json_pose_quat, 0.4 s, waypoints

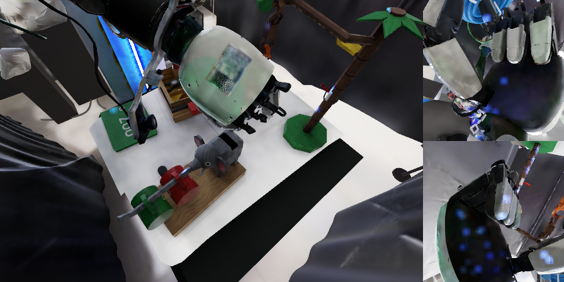R 510 5 167, -17 68 -71, -98 -14 10, 87, tips 9 127 78, 13 13 84, 15 73 13, 34 72 4, 50 73 -9. L 393 131 277, 11 -62 -77, 31 -72 62, 23, tips 36 -100 66, 34 -49 68, 19 -73 9, 32 -72 -5, 47 -70 -19. Camera 668 -182 402, -41 33 -85, 60 80 2
{"right": {"position": [0.510, 0.005, 0.167], "rotation": [0.212, -0.686, 0.619, 0.317], "gripper": 0.087, "thumb": [0.009, 0.127, 0.078], "index": [0.013, 0.013, 0.084], "middle": [0.015, 0.073, 0.013], "ring": [0.034, 0.072, 0.004], "little": [0.050, 0.073, -0.009]}, "left": {"position": [0.393, 0.131, 0.277], "rotation": [0.336, 0.927, 0.166, -0.003], "gripper": 0.023, "thumb": [0.036, -0.100, 0.066], "index": [0.034, -0.049, 0.068], "middle": [0.019, -0.073, 0.009], "ring": [0.032, -0.072, -0.005], "little": [0.047, -0.070, -0.019]}}

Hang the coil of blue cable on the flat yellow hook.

{"right": {"position": [0.510, 0.004, 0.167], "gripper": 0.092, "thumb": [0.009, 0.126, 0.079], "index": [0.013, 0.013, 0.085]}, "left": {"position": [0.443, 0.195, 0.262], "rotation": [0.326, 0.909, 0.240, 0.097], "gripper": 0.000, "index": [0.034, -0.048, 0.069]}}
